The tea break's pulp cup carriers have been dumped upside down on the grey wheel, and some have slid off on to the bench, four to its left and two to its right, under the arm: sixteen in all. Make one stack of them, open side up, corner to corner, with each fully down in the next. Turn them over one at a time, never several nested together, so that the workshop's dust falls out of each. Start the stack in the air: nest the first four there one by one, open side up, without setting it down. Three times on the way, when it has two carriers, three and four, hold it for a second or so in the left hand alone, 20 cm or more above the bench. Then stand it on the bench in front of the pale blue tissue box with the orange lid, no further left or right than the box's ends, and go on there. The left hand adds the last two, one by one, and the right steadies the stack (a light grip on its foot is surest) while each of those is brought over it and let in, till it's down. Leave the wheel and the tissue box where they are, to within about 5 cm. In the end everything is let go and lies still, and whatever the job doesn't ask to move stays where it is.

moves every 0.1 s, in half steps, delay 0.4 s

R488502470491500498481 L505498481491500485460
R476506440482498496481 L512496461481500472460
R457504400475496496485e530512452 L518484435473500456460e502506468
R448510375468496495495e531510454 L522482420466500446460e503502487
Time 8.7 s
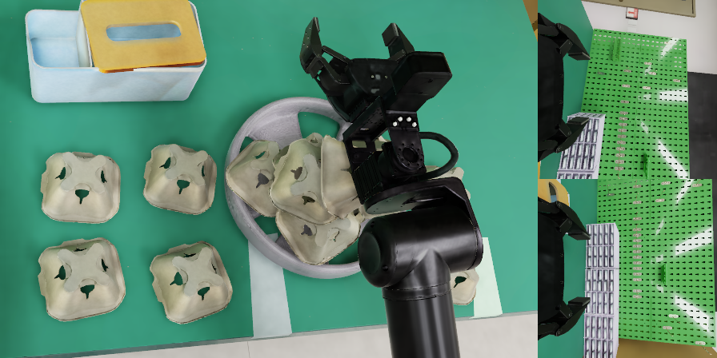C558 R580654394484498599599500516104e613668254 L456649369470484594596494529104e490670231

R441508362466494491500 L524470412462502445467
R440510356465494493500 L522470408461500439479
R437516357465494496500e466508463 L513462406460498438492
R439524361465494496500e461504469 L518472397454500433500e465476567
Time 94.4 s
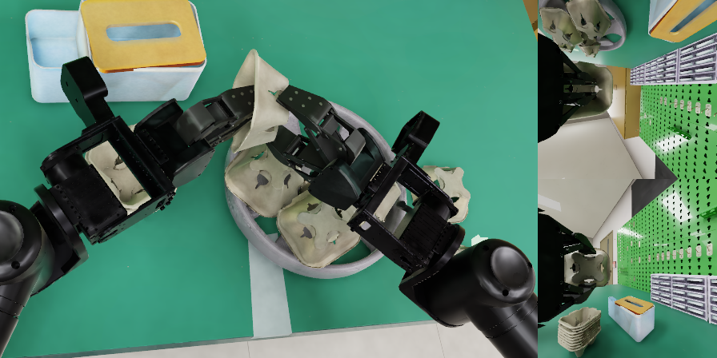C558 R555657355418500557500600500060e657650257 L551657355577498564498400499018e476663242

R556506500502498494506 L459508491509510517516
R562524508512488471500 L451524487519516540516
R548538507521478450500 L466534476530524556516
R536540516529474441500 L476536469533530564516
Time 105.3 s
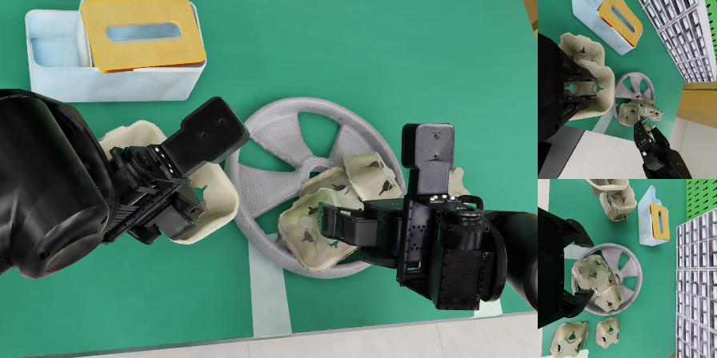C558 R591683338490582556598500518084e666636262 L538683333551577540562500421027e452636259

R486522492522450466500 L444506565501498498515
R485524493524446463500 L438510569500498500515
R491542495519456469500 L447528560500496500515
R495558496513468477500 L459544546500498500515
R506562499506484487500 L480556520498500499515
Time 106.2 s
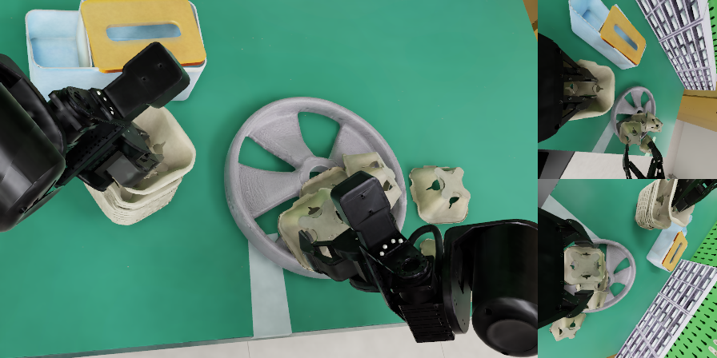C558 R588694338486571569575462554084e666636264 L525689350553575540562498422027e451633261

R498502499500500500488 L500510497500500500485
R500500497500500500488 L501502498500500500488
R501500498500500500488
hold
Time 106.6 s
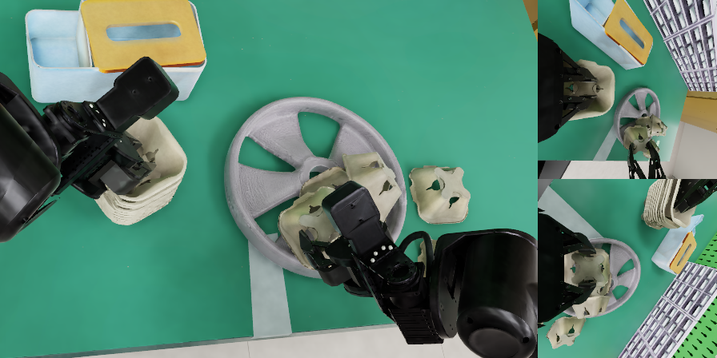C558 R589700339486572568575462555060e666637263 L525697350553575540562498422026e452635260

R500500500
hold
hold
hold
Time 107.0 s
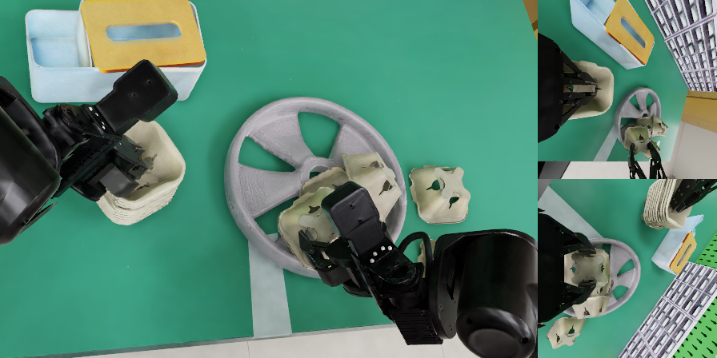C558 R589700339487572568575462555060e666637263 L525697350553575540562497422014e452635260

R495476496 L500476500
R492452491 L500450500
R478418498499502514490 L503422510497494488500
R469400504493506528490 L506410512491488475500
R463408522487512549490 L509422515484480462500
R457424532482514565490 L514436518478474450500
R467446532477516568490 L513456513474472446500
R468456531475518567490 L513460513474472446500
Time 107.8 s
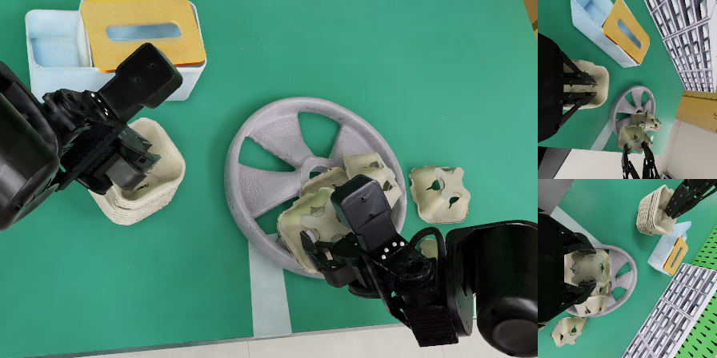C558 R586691335482574565577470556060e667635263 L526688349557573537564490424014e451634261

R468464531474518569490 L513462513474472446500
R465468531474516569490 L513466513474472446500
R465472531474516569490e477550477 L513470513474472446500e532554472
R462470532473516570490e466560478 L514470511472472445500e538558468
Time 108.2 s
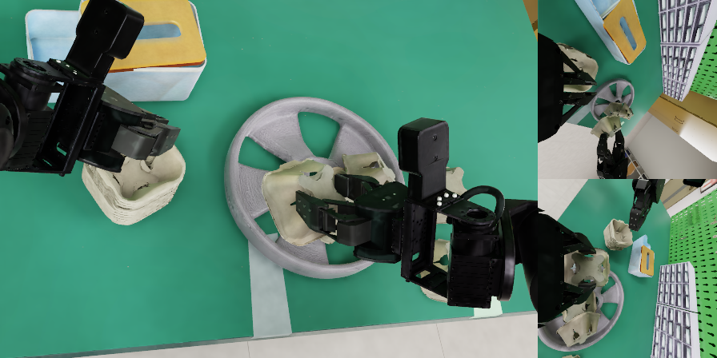C558 R576676340454568557585517549060e670632261 L530675350573557538566455439014e452637259

R464470530472518572490 L514470508472472445500
R464470533473518570490 L511472511472472445500
R462474529474516569490 L513474510472472448500
R462474529475514567490 L512476507474474452500
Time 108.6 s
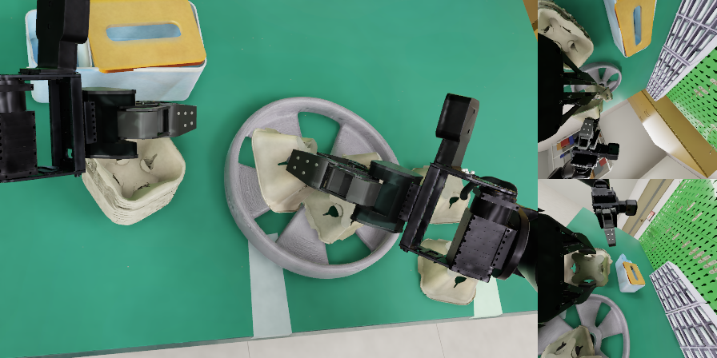C558 R567667345429548551568566533060e667638257 L534667352583533544550422463014e457646254

R467476525476512560490 L512476504479478456500
R471478523479512552490 L510480503481480460500
R485488516491508528490 L506490502489488479500
R495500506497502508490 L500498500497498495500
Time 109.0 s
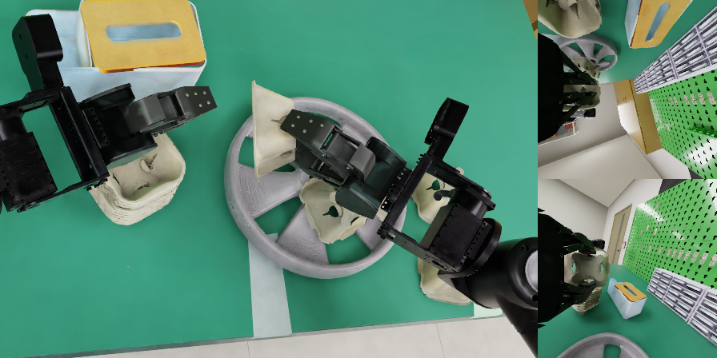C558 R559660351417518553528595512060e659650254 L537660355582511556521403488014e465656247

R502500504 L495498503
L495498503
L495498503
L496498505
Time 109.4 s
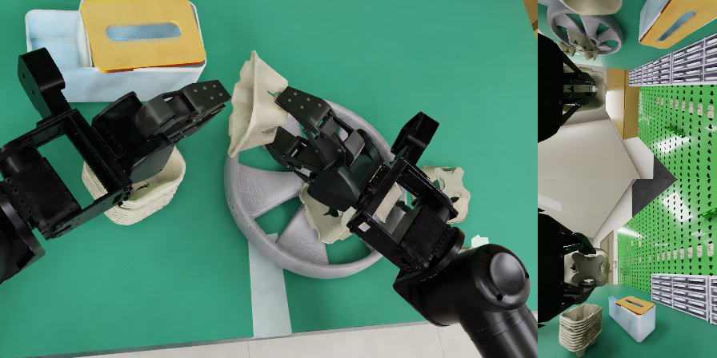C558 R554657354418500557500600500060e650657252 L540657355577500564500400500014e472663241

L498498503
hold
hold
hold
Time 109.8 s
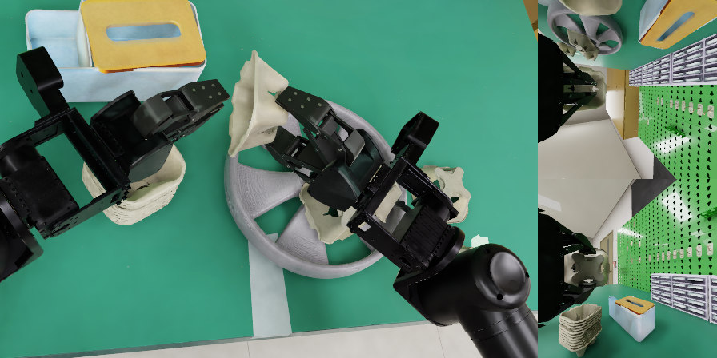C558 R554657354418500557500600500060e650657252 L539657355577500563500400500014e472663241

L530500501500500497500
L561500500501502496500
L573500494499504494500
L561500497
L534500499498502499529e498496509
L515500497501502498529e481490508
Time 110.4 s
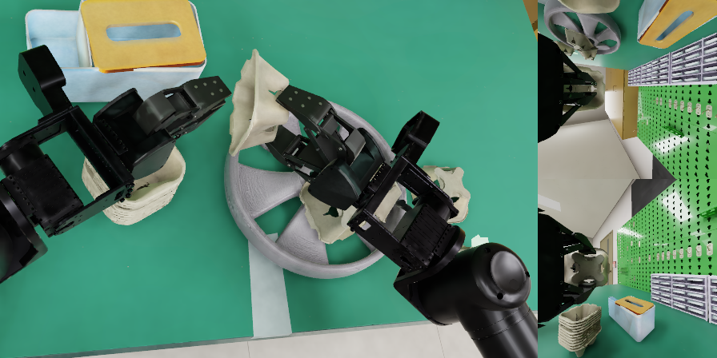C558 R555657354418500557500600500060e650657252 L542657356577500564500400500014e473663241

R500500500500500500526 L502502497502502501521
R500500500500500500526 L502502497499502502513
R533502500498500499520 L479506494504504508513
R563504501498500496506 L459510491509508517513
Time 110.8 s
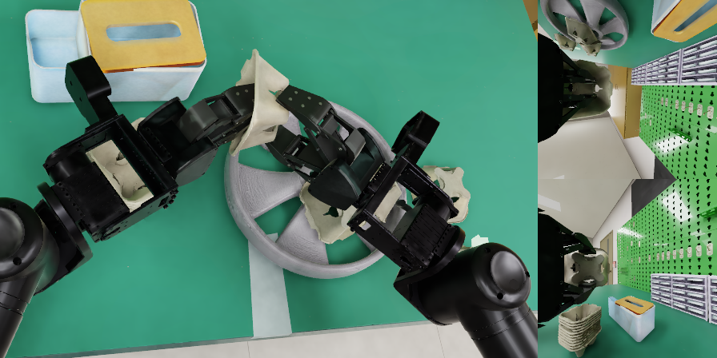C558 R555657354418500557500600500060e650657252 L552657355578498563497400500025e477664243

R603530512490498477500 L455524483519518540513
R619552517481496462500 L467530474528526555513
R633564528477494451500 L478530470532530563513
R633568531475492445500 L484532465534532567513
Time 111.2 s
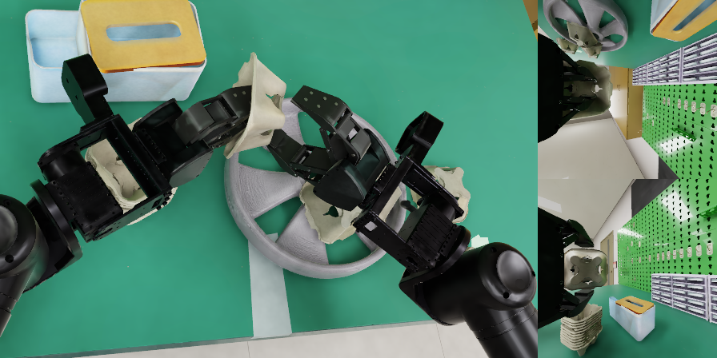C558 R558656354418500557500600499084e652655252 L549658354579500561501400498029e473661244

R634570537473492441500 L490528464535532566513
R631568537472492442500 L491530463535534566513
R628566537473492443500 L495532461534534567513
R624562539475492445500 L494530462534534567513
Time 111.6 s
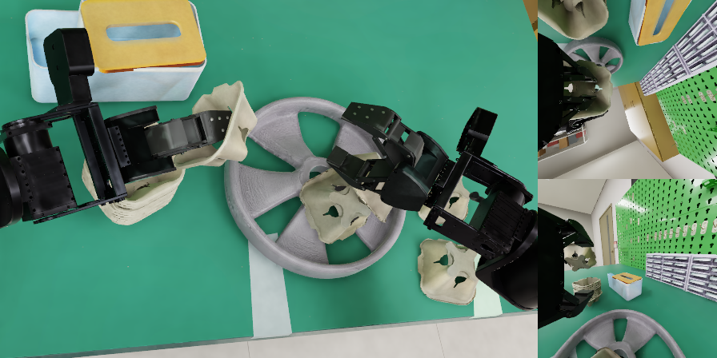C558 R581668357420532550528595485084e664643256 L543666349585523548538411475029e461653249

R606552537477494451500 L495530461533534564513
R588540534479494458500 L495530461532532563513
R545518523489496479500 L497528462528530558513
R509494515 L499524466526528551513
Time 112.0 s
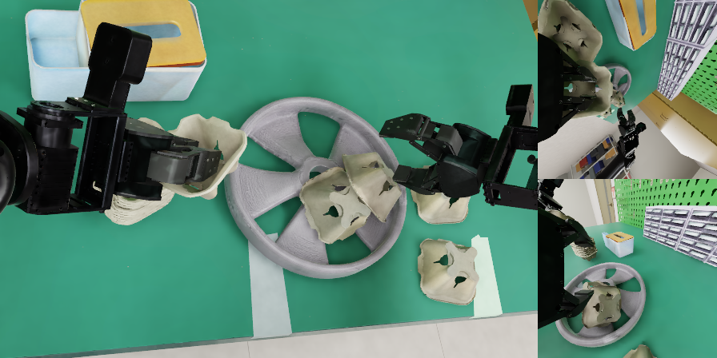C558 R609685362440572534566569470084e665632269 L540673342575553538565448445029e454643254

R498496503 L500514480513516528513
L503504490502506507513
L501502498500500500513
L501502498500500500513
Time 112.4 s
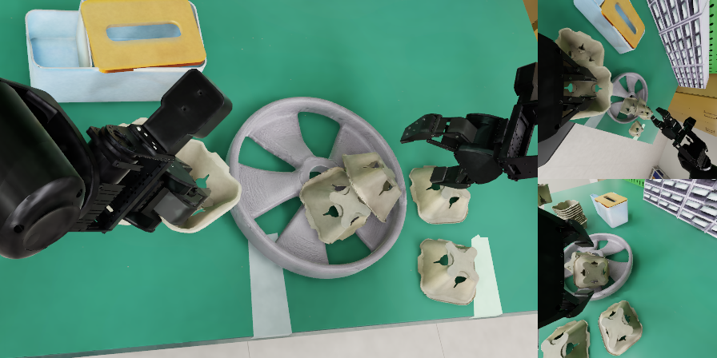C558 R623693367457588523580548466084e657626282 L538680335555574539564492424029e452637259

L500502497500500500513
L501502496498500499513
L501502498498500499513
L500502500500500500513
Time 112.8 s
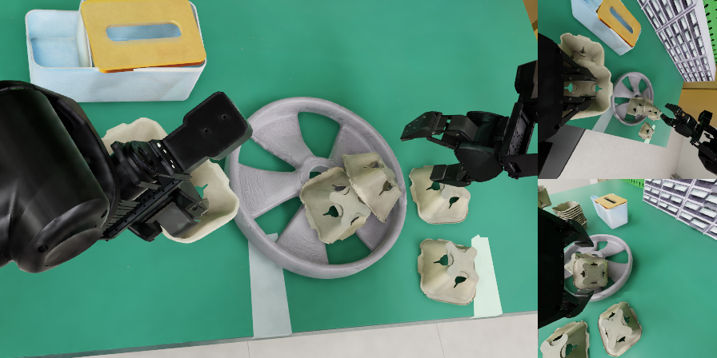C558 R623692367457587523580548466084e657626282 L538680334551577539561500421029e452635260

L500502500500500500513
L501502498500500500513
L501502498500500500513
L500500500500500500513
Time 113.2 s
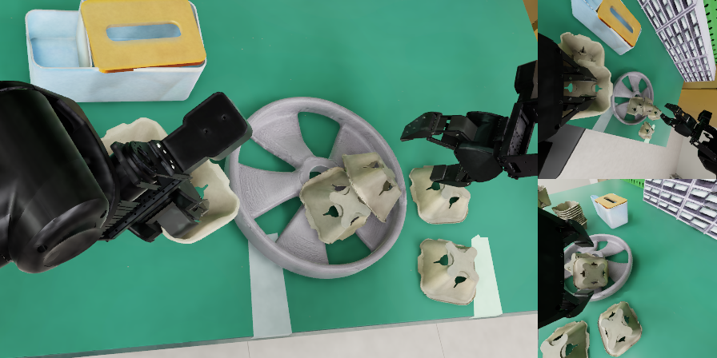C558 R623693367457587523581548466084e656626282 L538681333551576539561500421029e451635260

L500500500500500500513
L500500500500500500513
R491524495 L477500530500500500513
R480550490500498497500 L454502558498500499513
R476560486 L434512581499496502513
R473554486 L434520583500496500513
R480542490498498499500 L457544555500498500513
R485534490 L477564525499498502513
R491518495499498502463 L496564502497500500513
R498508499500500500463 L498552496497500500513
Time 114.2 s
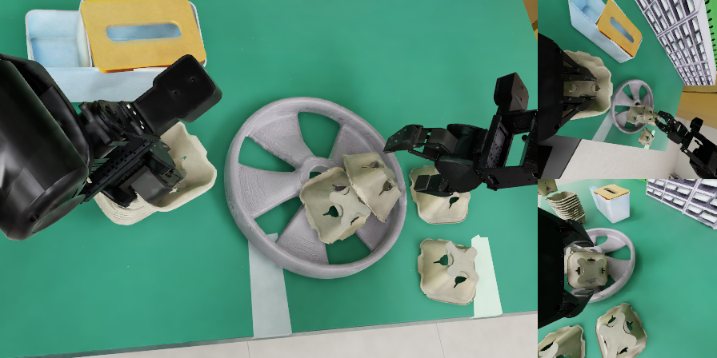C558 R620701365458588522581547466084e655629281 L530683345552576538561498421029e451632262

R500500503500502500472 L500526497499500502483
R502498501500500500486 L501510498500500500483
R502498501500500500486 L502502501500500500486
R502498501500502500486
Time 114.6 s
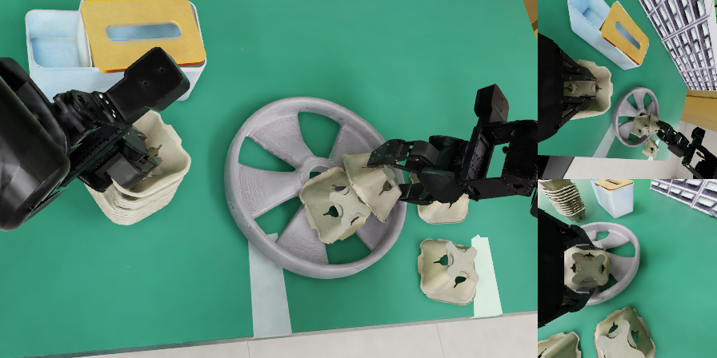C558 R617707364458588521582547468069e654631281 L525693350551576539562499421029e452633262

hold
hold
R500500500
hold
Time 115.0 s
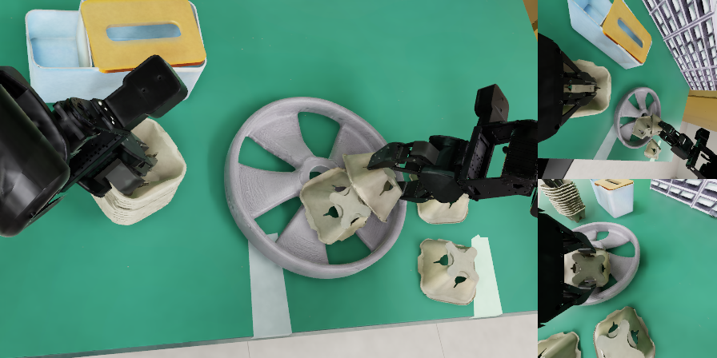C558 R617707364458588521582547467062e654631281 L526695350551576539562499421014e452634262

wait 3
R508478506 L500470500
R519454512 L500440500
R506418518505502509490 L507414508495490481500
R488398519511504519490 L511408511486482463500
R439402500520506533490 L510426516478474450500
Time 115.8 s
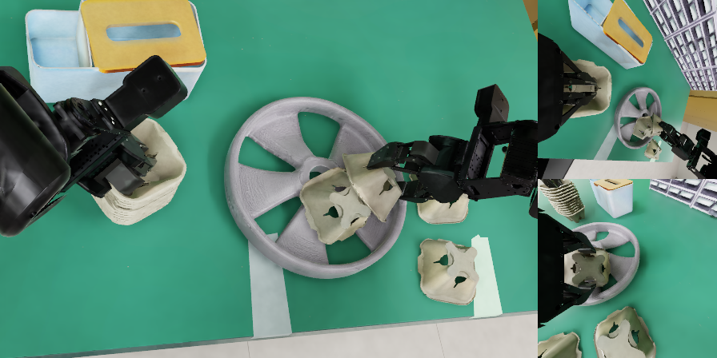C558 R617706364458588521582547467062e654631281 L525695349551577538562498421014e452633262

R398414484525508545490 L513444516473468441500
R374436462524506550490 L514460511470466438500
R370446459524506550490 L513464513470468438500
R368450457524506550490e490572431 L513468513470468438500
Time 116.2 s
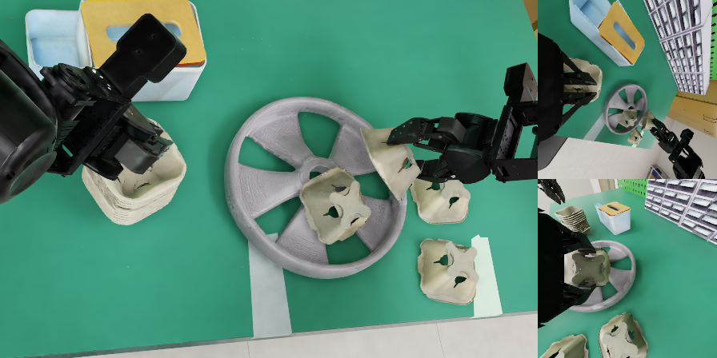C558 R615689367449582527575557468062e658629278 L528679350562570536566480427014e451632262

R365450458523506551490e468584437 L513470510469468440500e533564465
R364448459522508553490 L514472508469468440500e539570460
R369446463523508551490 L515470510468468437500
R382450466520506546490 L511474509470468438500
